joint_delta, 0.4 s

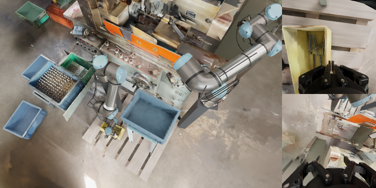R joints 44 -127 111 -95 -71 -41, 368 -500 728, 47 -2 -88, 2 100 -1, 88. L joints -105 59 27 -177 -100 -274, -359 438 -536, 3 16 -99, -98 19 0, 6. Camera -614 -31 1658, 36 9 -93, 24 -97 0

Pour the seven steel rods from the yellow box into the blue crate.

L508300816406498558494
